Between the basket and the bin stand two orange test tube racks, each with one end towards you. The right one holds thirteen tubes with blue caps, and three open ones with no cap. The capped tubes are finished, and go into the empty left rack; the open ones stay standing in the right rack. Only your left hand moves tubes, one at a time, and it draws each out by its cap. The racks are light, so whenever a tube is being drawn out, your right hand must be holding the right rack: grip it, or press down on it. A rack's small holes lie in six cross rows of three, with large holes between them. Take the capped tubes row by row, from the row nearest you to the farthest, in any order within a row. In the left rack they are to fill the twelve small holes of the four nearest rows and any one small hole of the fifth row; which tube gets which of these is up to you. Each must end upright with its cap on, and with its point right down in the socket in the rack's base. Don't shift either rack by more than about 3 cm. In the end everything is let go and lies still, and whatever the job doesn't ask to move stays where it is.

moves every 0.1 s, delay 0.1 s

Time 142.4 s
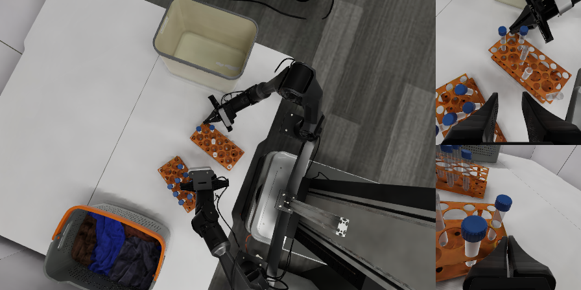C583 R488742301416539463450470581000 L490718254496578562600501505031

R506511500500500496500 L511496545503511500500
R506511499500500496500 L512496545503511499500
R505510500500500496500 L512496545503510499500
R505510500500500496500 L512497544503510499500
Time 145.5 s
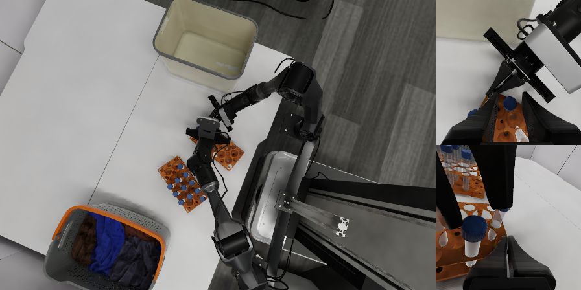C583 R488742301416539463450470581000 L497728296516574565597500475031

R506511500500500496500
R505510499500500496500
R505511500500501496500
R506511500500500496500 L500511500
R506510499500500496500 L500521500
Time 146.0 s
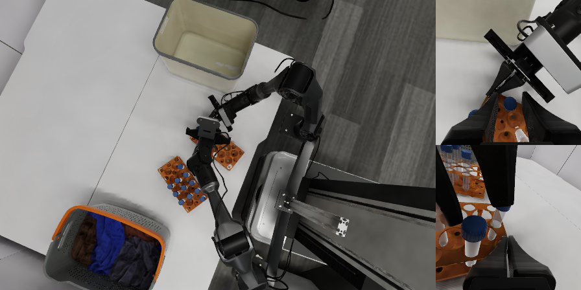C583 R488742301416539463450470581000 L497727296516574566597500476031

R505510499500500496500 L500524500
R505510500500501496500 L500525500
R505510500500500496500 L500520500
R505510499500500496500 L500513499
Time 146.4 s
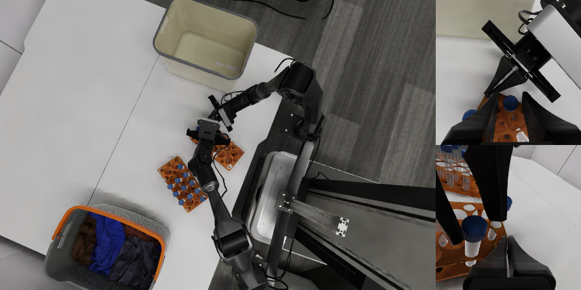C583 R488742301416539463450470581000 L497732296516573566597501476031

R505510499500500496500 L500509499
R506511500500500496500 L500507499
R506511500500500496500 L500507499
R505510500500500496500 L500506499
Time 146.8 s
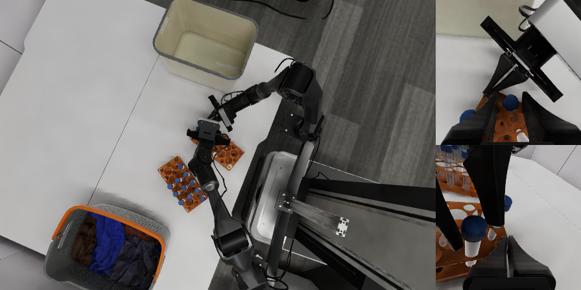C583 R488742301416539463450470581000 L497733296516573566597501475031

R505510500500500496500 L500506499499500499482
R506511500500500496500 L500505500499500499482
R506511500500500496500 L500503500499500500491
R505510500500500496500 L500503500499500500493
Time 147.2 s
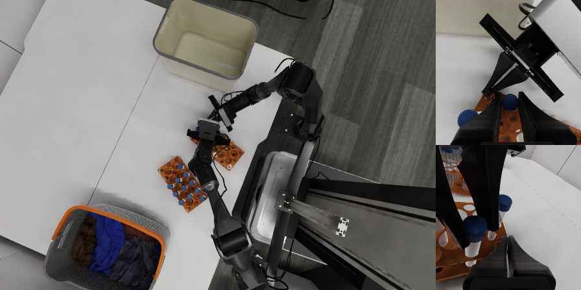C583 R488742301416539463450470581000 L497734296516573566597500475020

R505510500500501496500 L500502500499500500493
R506511500500500496500 L500502500499500500493
R506511500500500496500 L500491499
R505510499500500496500 L500479499
R505510500500501496500 L501456499
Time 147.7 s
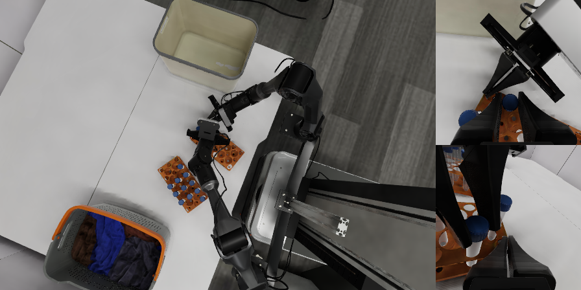C583 R488742301416539463450470581000 L497734296516574565597500476020

R506511500500500496500 L501435500
R506511499500500496500 L500422497
R505510499500500496500 L500417494
R505510500500501496500 L497439479502497500490
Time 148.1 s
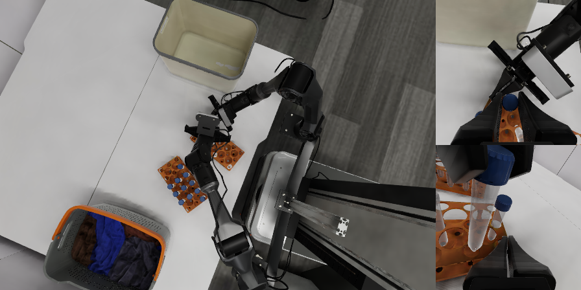C583 R488742301416539463450470581000 L497717297517575565597500475020

R505511500500500496500 L494460465501495500490
R505510499500500496500 L490476458501494500490
R506510499500500496500 L489483470501495501490
R506511500500501496500 L489485471503494501490
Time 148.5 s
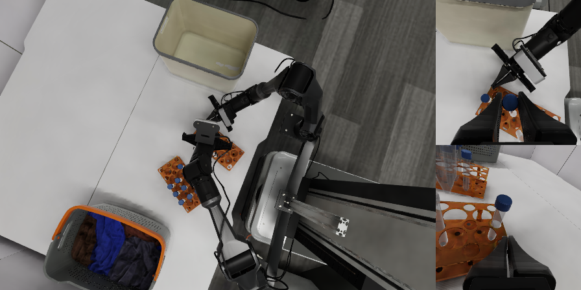C583 R488742301416539463450470581000 L496706286515576564598499479020

R505511500500500496500 L490485467503492501490
R505510499500500496500 L490485461503491501490
R505510499500500496500 L490484471504493501490
R506511500500500496500 L490486470504492501490
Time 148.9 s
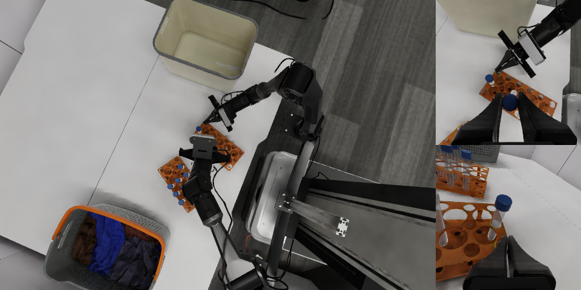C583 R488742301416539463450470581000 L493705275509576564599499487020

R505510500500500496500 L490487466504491501490
R505510500500500496500 L489488460503490501490
R506511500500501496500 L491488471504492501490
R506511500500500496500 L491489471504491501490
